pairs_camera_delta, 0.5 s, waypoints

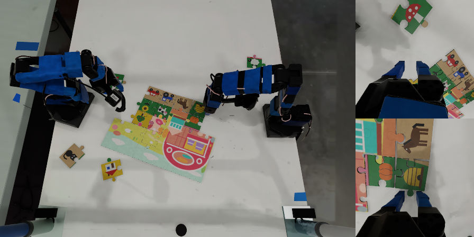R 97 -36 674, -4 36 93, 26 -90 36, 17. L -181 -87 655, 19 31 93, 86 -52 0, 17. Camera 636, 1 -37 -93

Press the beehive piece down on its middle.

R: position x=-32 y=-18 z=+6 rotation rx=+5.3 ry=-17.6 rz=-23.2 grip=-1 | L: position x=+0 y=+0 z=+0 rotation rx=+0.0 ry=+0.1 rz=-0.1 grip=-1
